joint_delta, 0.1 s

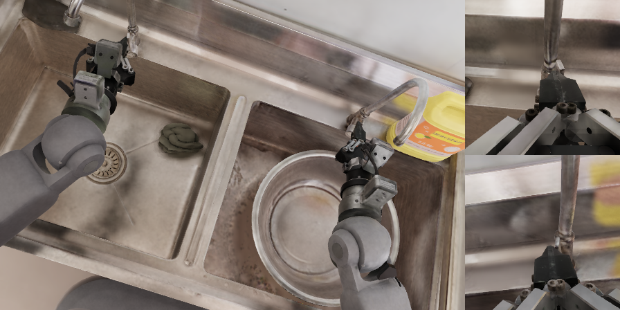R joints -62 47 15 116 52 -24 32, 583 -266 87, 94 2 -35, 2 -100 -1, 0. L joints 57 -53 -7 -116 -46 26 -41, 581 259 81, 93 9 -34, 10 -100 0, 0. Camera 139 49 863, 34 -9 -94, 29 -94 19

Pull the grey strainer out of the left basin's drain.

L530511494477500491495500
